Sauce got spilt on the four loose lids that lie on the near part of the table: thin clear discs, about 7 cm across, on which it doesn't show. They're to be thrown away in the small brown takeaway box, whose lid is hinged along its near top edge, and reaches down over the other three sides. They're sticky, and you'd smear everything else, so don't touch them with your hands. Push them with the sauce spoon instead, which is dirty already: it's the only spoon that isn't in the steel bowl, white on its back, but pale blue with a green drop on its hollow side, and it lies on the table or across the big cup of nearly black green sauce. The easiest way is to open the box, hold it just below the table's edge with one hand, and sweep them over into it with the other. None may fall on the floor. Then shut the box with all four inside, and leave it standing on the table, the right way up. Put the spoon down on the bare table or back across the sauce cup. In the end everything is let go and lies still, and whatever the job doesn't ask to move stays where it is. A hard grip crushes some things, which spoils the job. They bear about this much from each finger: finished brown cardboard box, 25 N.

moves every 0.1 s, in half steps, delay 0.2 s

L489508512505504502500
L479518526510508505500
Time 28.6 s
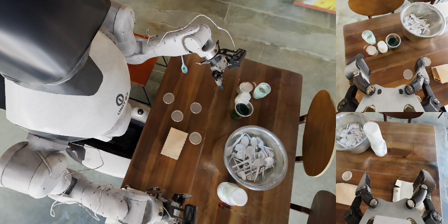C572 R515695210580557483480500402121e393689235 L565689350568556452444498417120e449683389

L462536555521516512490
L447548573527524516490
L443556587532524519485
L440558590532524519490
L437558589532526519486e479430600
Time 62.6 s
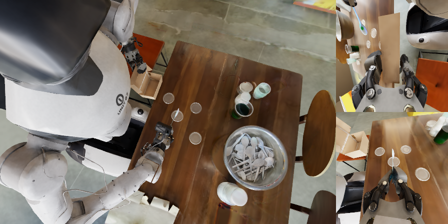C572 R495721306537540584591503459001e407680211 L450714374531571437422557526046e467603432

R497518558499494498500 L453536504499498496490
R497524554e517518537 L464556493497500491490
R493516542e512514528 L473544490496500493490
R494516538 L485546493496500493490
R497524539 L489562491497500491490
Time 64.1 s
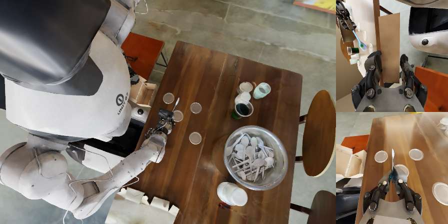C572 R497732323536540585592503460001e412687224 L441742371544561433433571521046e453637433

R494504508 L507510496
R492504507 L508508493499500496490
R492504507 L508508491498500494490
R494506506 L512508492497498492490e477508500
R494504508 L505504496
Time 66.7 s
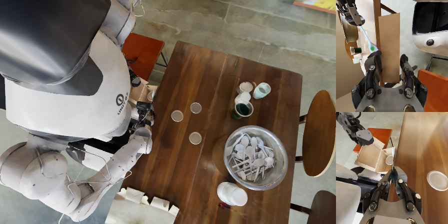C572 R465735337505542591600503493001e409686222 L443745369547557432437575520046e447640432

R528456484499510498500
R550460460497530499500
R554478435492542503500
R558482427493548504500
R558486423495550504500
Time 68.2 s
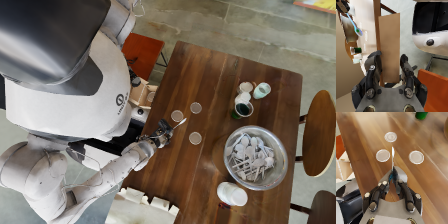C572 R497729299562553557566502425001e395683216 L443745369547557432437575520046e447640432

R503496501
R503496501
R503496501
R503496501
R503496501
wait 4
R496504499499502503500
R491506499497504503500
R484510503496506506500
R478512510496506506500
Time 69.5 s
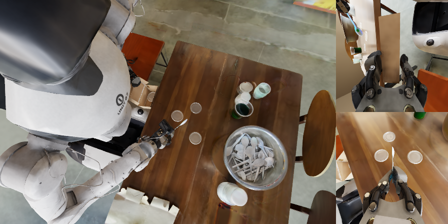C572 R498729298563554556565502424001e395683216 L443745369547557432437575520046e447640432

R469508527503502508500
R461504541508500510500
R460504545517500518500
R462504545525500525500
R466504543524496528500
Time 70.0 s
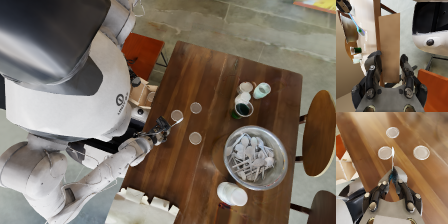C572 R490730305559557557563512423001e393684219 L443745369547557432437575520046e447640432

R467508541522494526500
R473504539511490515500
R477506533502488506500
R486502520501492502500
R494504506
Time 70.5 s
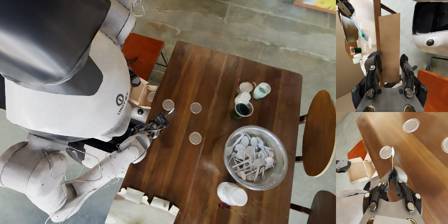C572 R483731315545557569564534431001e393685222 L443745369547557432437575520046e447640432

R498504501
R498504501
hold
R496502501
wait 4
R504504501499492492500
R511506501499484485500
R520508497497480480500
R525508498496476476500
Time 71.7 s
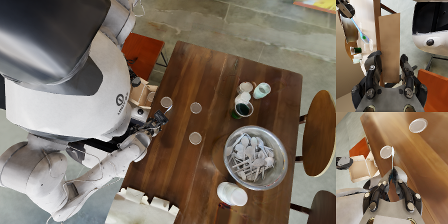C572 R483732317542554573572529437001e397685222 L443745369547557432437575520046e447640432

R525508500497474473500
R527508499497474473500
R525510498495474474500
R523506500497474473500
R481504513499484484500
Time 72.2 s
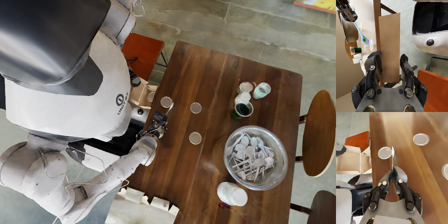C572 R488733317536547581589510455001e403685219 L443745369547557432437575520046e447640432

R441502524500494494500
R405502539502490499500
R398500541501486502500
R419498536501474502500
R445498531502464499500
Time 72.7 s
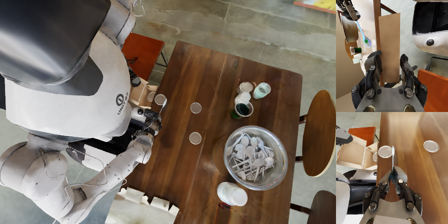C572 R474735324529546584594502466001e403684218 L443745369547557432437575520046e447640432

R469500526501464497500
R469500527499464498500
R491476518499478498500
R513454508500492500500
R554458492502502499500
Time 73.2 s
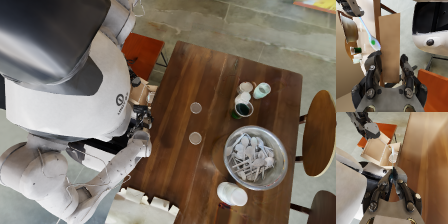C572 R462734330503546589600503495001e409685218 L443745369547557432437575520046e447640432

R592472477501512497500
R617490464499518496500
R622496462501518497500e552492499
R626496459502518499500e559488501
R627498457499520498500
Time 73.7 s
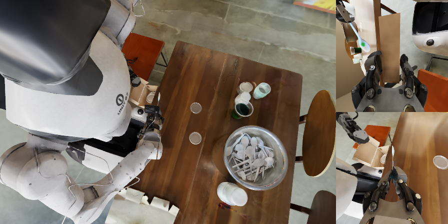C572 R483728325510545589599503487001e417684220 L443745369547557432437575520046e447640432

R626496459499520498500
R624496462499520498500
R624494462501518497500
R624494460502518499500
R614500461500516500500
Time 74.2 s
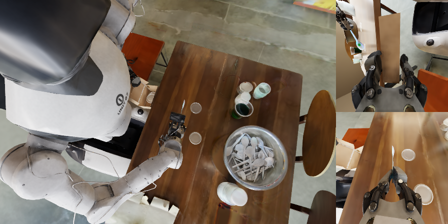C572 R514729315525546585596503471001e431681223 L443745369547557432437575520046e447640432

R603504467500514500500
R572512475500508500500e554474515
R547516484e546474510
R522512490
R508502497
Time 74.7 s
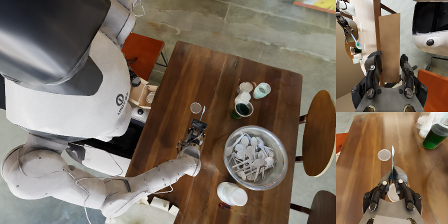C572 R535732308533545583592503462001e443677228 L443745369547557432437575520046e447640432

R501496502
R501496502
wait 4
R501502504
R499508504
R492514507496500501500
R486516507
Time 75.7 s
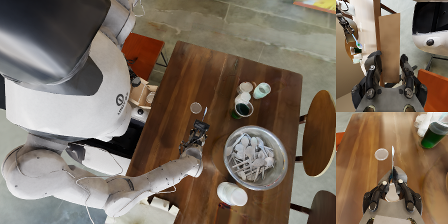C572 R536732308533545583592503462001e445676228 L443745369547557432437575520046e447640432

R463510517
R445508519e463512472
R426506525e453516467
R418506526
R414506527
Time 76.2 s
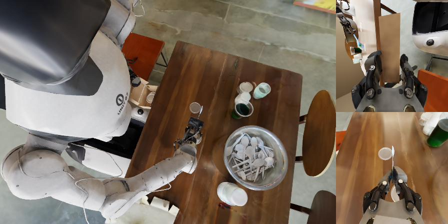C572 R527734312533547582592502461001e439678225 L443745369547557432437575520046e447640432

R414504527
R416504527
R417504528
R428504525
R439504519
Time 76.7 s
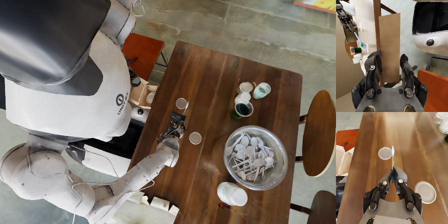C572 R506734319533547582592502461001e427682220 L443745369547557432437575520046e447640432

R469504508
R488506502e487506505
R499504498e491504505
hold
hold
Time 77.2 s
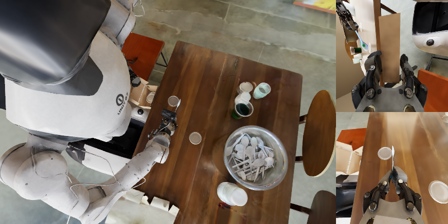C572 R499734321533547582592503462001e420683219 L443745369547557432437575520046e447640432

hold
R478502503
R456502509498502501500
R417504524
R390502536
R385502541501490502500
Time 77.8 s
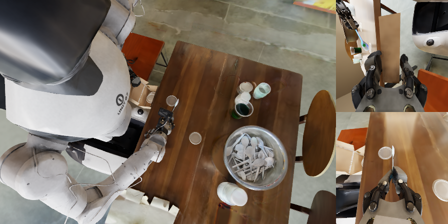C572 R492734323534547581592502460001e416684219 L443745369547557432437575520046e447640432

R397502539501482502500
R429502533501472502500
R446502529501464502500
R469502526499464498500
R467502528499464498500
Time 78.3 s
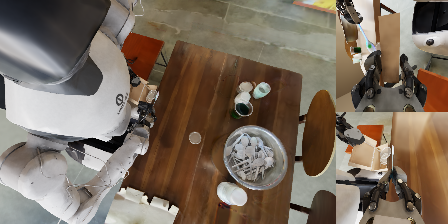C572 R468735333517547586598503479001e411684218 L443745369547557432437575520046e447640432

R489480517500478500500e521502512
R510456503500492500500e508500504
R536460471501520497500
R550476443501540497500
R553498421500550500500
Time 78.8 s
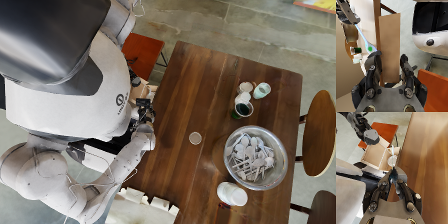C572 R468729334507547588600502490001e414684218 L443745369547557432437575520046e447640432

R554498418501552502500
R553502414501554502500
R556500415500554500500
R553502414500554500500
R556500415500554500500
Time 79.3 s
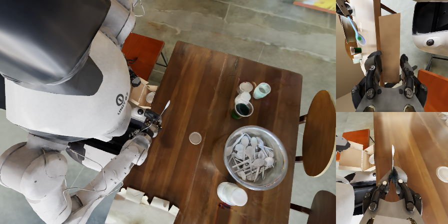C572 R484729313548548574583502445001e400681212 L443745369547557432437575520046e447640432

R554502416501554502500
R554500416501554502500e462508526
R554500418500554500500e467514534
R556498417502556499500
R547506422502546499500
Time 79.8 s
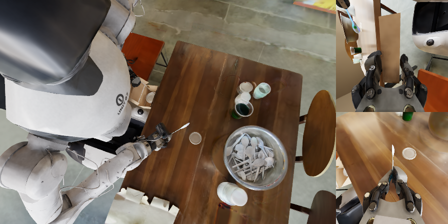C572 R499728290578548541545502411001e392681214 L443745369547557432437575520046e447640432

R541514427500536500500
R525522443500520500500
R514522459
R503516478
R501506489
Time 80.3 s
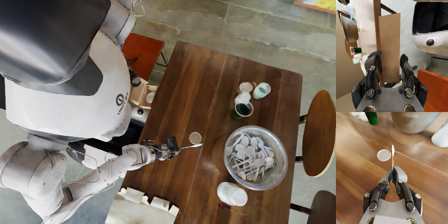C572 R508731274586547520521503402001e390683219 L443745369547557432437575520046e447640432

hold
hold
R499506498499498503500
R499510498
R498512505499500504500
R496512512
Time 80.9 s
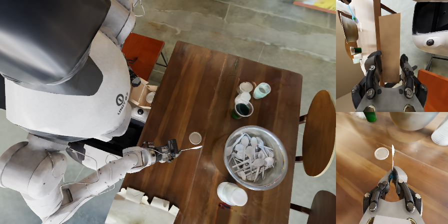C572 R508733273585548520521503402001e390683219 L443745369547557432437575520046e447640432

R492506532499494503500
R490504546499490503500
R484500565501478502500
R481500574500470500500
R478502571499468498500
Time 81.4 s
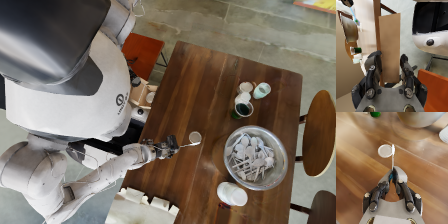C572 R505735282582550527530503405001e391684220 L443745369547557432437575520046e447640432

R475502570500468500500
R477502556500474500500
R481500543500478500500
R489502523500488500500
R498502505
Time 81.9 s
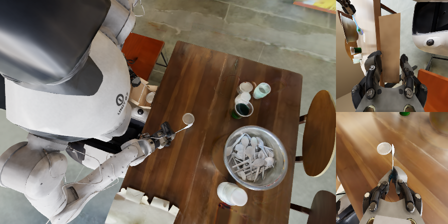C572 R499735299573550548553503415001e395684219 L443745369547557432437575520046e447640432

hold
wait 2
R509500497498494501500
R520500495498488501500
R535500490498480501500
R542500486498476501500
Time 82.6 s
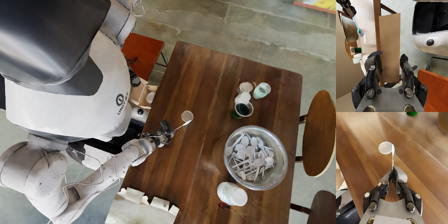C572 R500735300569550552558503419001e398684218 L443745369547557432437575520046e447640432

R549498481497476499500
R547498484497476499500
R533498493499482498500
R519496500499486498500
R479498526500490500500
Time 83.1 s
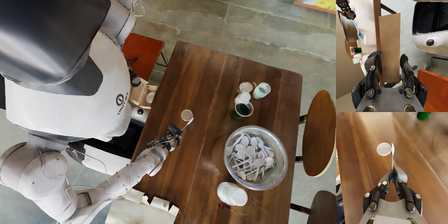C572 R510735297556551565575503433001e408683215 L443745369547557432437575520046e447640432

R451500542
R428502556
R426502555
R428500556
R428502554
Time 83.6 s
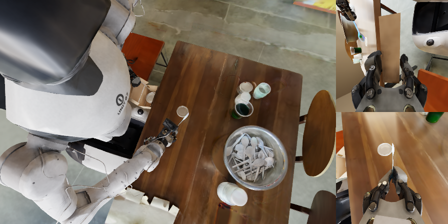C572 R499735307554551567577502436001e406683216 L443745369547557432437575520046e447640432

R440500546501496502500e466508518
R450500540501492502500e476506517
R474498524
R491498510
R499498503
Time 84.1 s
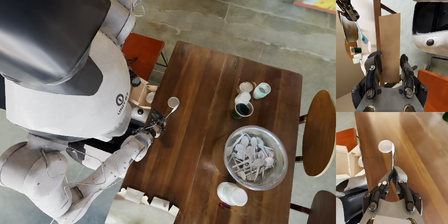C572 R486735316552551569579502439001e399685219 L443745369547557432437575520046e447640432

R499498503
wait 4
R502490499
R504482499
R519472500500492500500
R532470500498482501500
R556474504496472499500
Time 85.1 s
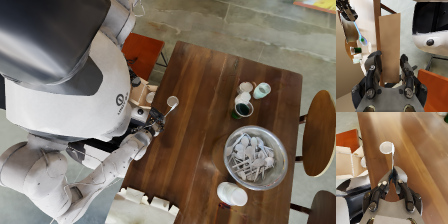C572 R486733318548552571581504442001e403685219 L443745369547557432437575520046e447640432

R566486509494464500500
R572500501495474498500
R567512492497484497500
R543518490498492501500
R530514490
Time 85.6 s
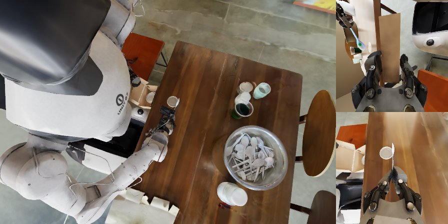C572 R499730320529554579593503464001e418684220 L443745369547557432437575520046e447640432

R515508495
R508502497
hold
hold
hold
